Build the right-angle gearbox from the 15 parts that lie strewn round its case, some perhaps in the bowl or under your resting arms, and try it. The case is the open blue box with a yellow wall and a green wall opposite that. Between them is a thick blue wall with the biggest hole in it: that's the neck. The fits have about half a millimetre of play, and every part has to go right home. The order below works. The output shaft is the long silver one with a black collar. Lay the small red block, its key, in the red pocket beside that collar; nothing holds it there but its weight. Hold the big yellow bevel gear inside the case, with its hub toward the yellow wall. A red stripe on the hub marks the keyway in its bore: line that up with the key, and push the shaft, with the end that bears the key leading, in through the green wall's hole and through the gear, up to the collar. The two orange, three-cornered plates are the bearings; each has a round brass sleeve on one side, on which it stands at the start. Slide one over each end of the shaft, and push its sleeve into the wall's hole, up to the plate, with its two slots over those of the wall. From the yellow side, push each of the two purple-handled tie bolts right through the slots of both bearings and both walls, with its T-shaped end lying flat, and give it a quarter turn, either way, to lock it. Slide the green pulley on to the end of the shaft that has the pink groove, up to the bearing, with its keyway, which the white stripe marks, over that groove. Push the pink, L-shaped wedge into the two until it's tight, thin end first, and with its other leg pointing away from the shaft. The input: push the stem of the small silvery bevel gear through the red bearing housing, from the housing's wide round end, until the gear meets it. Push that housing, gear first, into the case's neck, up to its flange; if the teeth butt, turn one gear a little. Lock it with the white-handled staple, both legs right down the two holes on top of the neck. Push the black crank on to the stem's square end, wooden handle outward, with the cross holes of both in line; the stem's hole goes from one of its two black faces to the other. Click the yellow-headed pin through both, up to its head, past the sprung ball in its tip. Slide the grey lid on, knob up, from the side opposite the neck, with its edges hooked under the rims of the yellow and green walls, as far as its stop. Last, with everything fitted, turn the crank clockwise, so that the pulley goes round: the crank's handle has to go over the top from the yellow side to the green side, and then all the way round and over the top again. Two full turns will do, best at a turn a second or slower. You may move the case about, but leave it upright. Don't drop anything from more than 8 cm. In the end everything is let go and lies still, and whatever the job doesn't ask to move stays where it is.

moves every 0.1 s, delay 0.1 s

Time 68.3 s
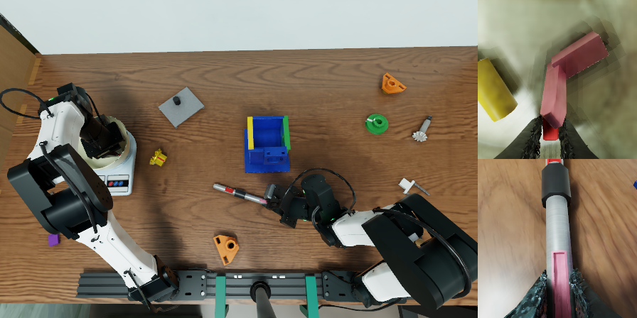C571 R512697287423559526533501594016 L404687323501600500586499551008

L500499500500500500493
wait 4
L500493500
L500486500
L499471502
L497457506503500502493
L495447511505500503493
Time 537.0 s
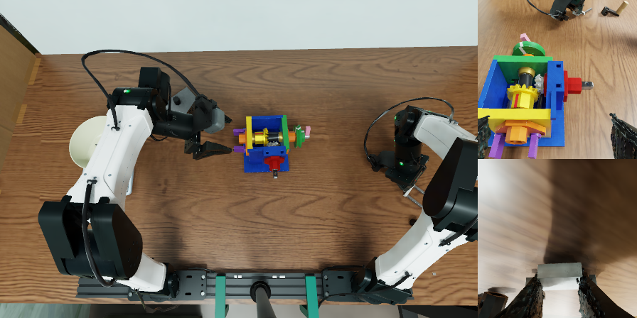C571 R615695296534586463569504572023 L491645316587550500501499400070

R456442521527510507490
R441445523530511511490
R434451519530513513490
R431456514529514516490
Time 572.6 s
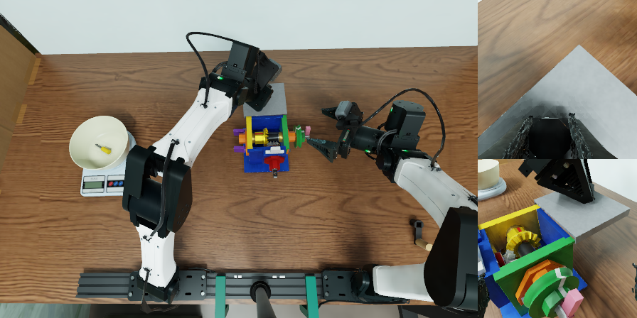C571 R544656328416528547549502587092 L514665359544577547572500431020

L503501516
L503500518
L501504513
L498514508497499501490
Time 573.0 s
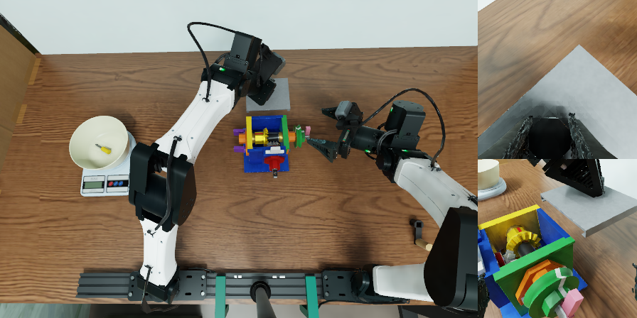C571 R544656328416528547549502587092 L517661362548575546570499429020

L496518503496498502490
L496517501497498501490
L496515500
L495516499498498501490
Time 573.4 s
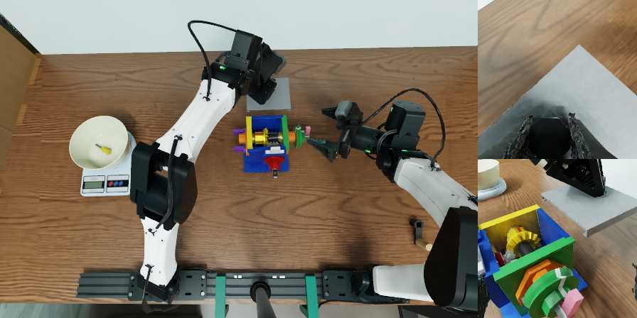C571 R544656328416528547549502587092 L517662362547576545570499429020

L495516497498498501490
L494513497498498501490
L494508498
L495504500
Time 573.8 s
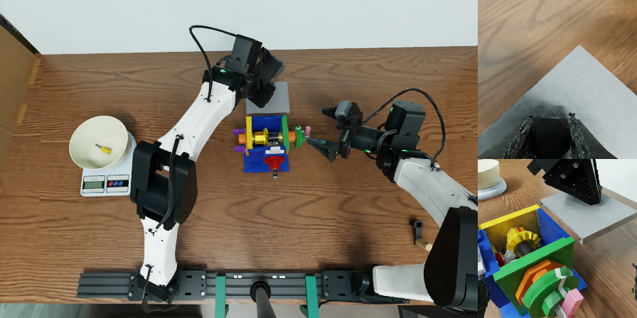C571 R544656328416528547549502587092 L516665361547577544570498429020

L495502500
L495502500
L495502501
L495501501
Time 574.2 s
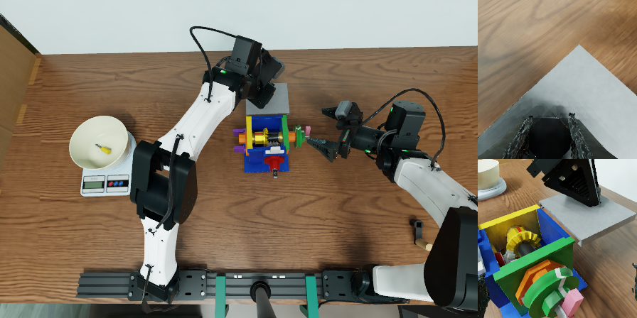C571 R544656328416528547549502587092 L516666360546577543570498429020

L495500501
L495500501
L495500501
L495501501
L495500501
L496500501
L496499501
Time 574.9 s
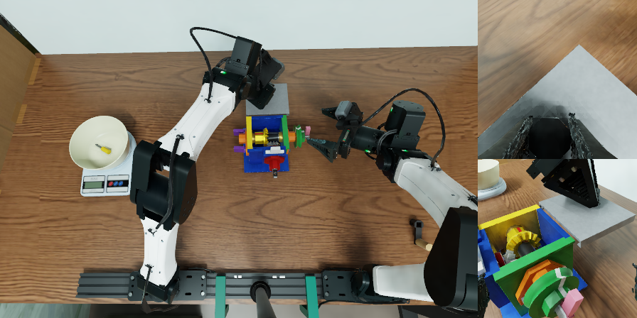C571 R544656328416528547549502587092 L516666360546577543570498429020

L496499501
L496499502
L496499502
L496499502
L496499502
L496499502
L496499502
L496499501
L497499500
L498499501
hold
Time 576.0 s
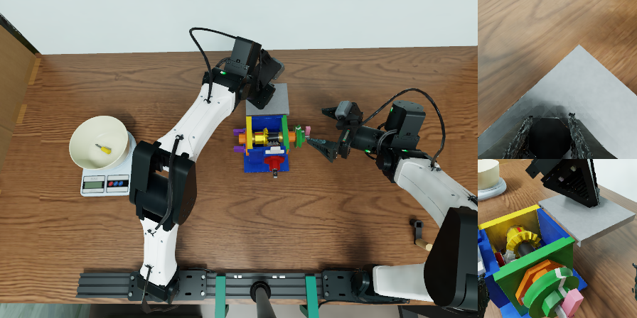C571 R544656328416528547549502587092 L516666360547577544571498429020

L498500501
L498500501
L497499504501498501490
L496498506503497502490
L496498507503497502490
L495498508503496502490
L494498509504496502490
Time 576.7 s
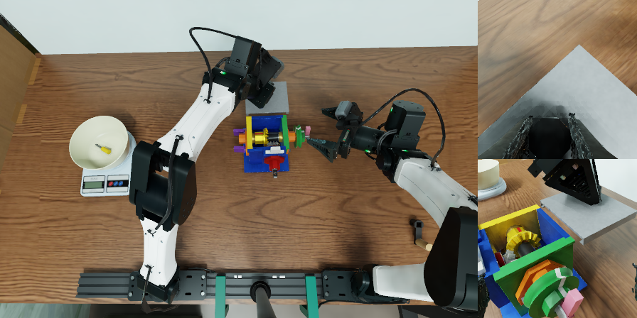C571 R544656328416528547549502587092 L515665361545576546572500430020

L495497508504496502490
L495500504502497502490
L495501502500498502490
L496501502
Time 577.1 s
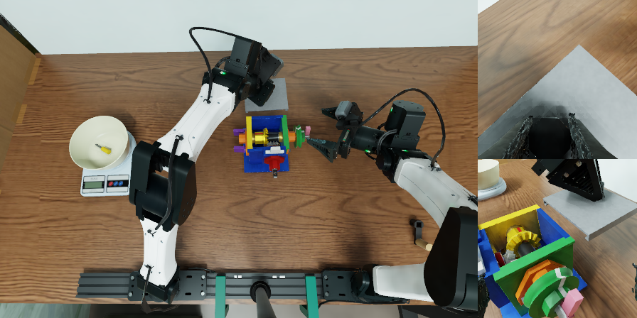C571 R544656328416528547549502587092 L515664363544575549573503432020

L497500502
L498500501
L498500501
L497500502
L497500502
L498500501
L498500501
L497500502
L497500502
L498500501
L498500501
L497500502
L497500502
L498500502
L498500501
L497500502
L497500502
L497500501
L498500501
L498500501
L497500501
L497500502
L498502499499500501490
L499503497497501500490
L499504495496502500490
L500504494495502499490
L501501497497502498490
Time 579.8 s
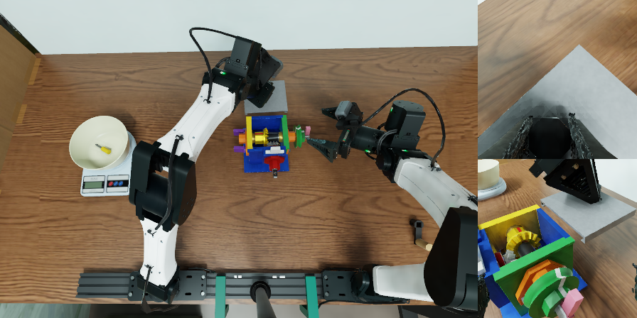C571 R544656328416528547549502587092 L514665362544577547573501431020

hold
hold
hold
hold
